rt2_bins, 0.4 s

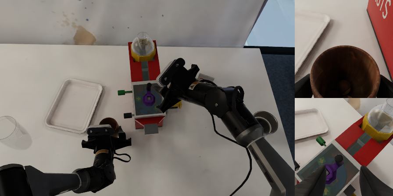R 372 -65 294, 58 55 -60, 76 -62 18, 39. L 303 118 84, 84 6 -54, 7 -100 0, 74. Camera -5 -18 854, 50 0 -86, 2 -100 1

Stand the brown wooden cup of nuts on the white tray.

0 128 128 128 128 128 128 152 180 188 140 131 127 150 94
